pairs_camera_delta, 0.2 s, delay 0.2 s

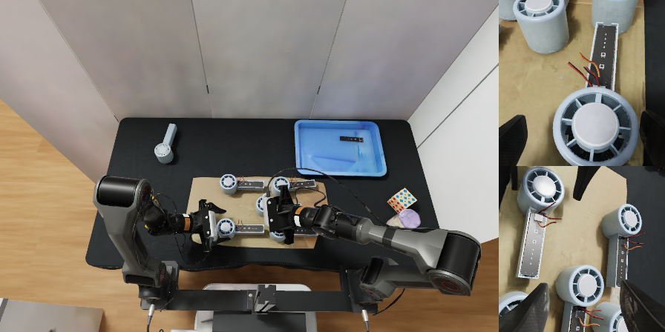R 62 137 894, -55 3 84, -11 -99 -4, 51. L -82 194 982, 79 15 60, 16 88 -44, 87. Camera 1013, 0 -46 -89

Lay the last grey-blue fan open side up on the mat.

R: position x=+17 y=-27 z=-25 rotation rx=+17.6 ry=-12.9 rz=-0.7 grip=+1 | L: position x=-19 y=-30 z=-31 rotation rx=+0.9 ry=-2.7 rz=-9.7 grip=+1
